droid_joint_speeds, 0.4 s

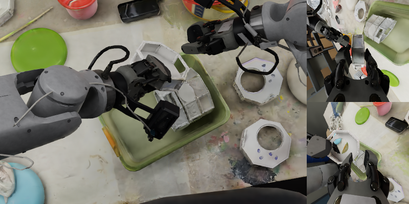R joints -29 -55 43 -73 3 -25 69, 509 -76 243, 8 81 -58, 74 -44 -51, 35. L joints -28 -53 38 -111 71 -10 -4, 432 -2 268, 32 -67 -66, -47 50 -73, 37. Camera 188 24 1027, 25 -2 -97, -8 -100 0

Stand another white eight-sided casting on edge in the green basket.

[-0.22, 0.40, 0.03, -0.53, -0.11, 0.29, -0.08, 0.70, 0.34, 0.18, -0.41, 0.01, -1.87, 0.16, -0.49, 1.00]
